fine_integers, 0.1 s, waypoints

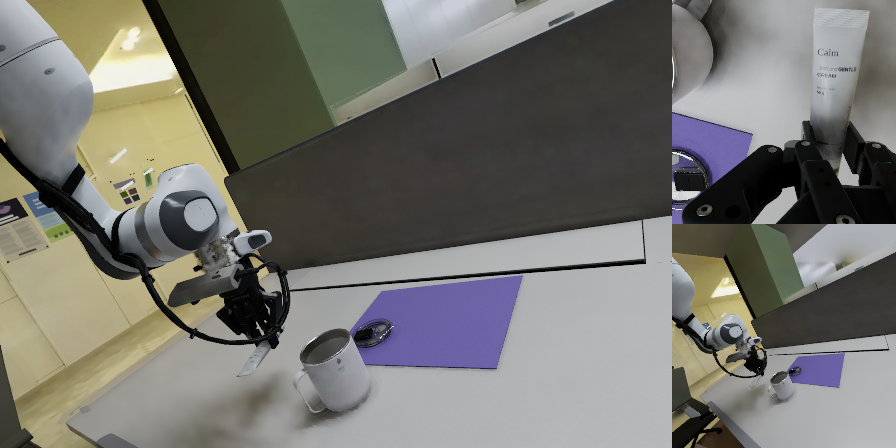R 467 169 95, -2 1 -100, -31 95 1, 26. Camera 111 -434 382, 72 66 -20, 55 -73 -40
46706,16923,9509,4955,-30784,-164,2650

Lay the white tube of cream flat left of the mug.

47387,16686,1909,4951,-30992,-12,4
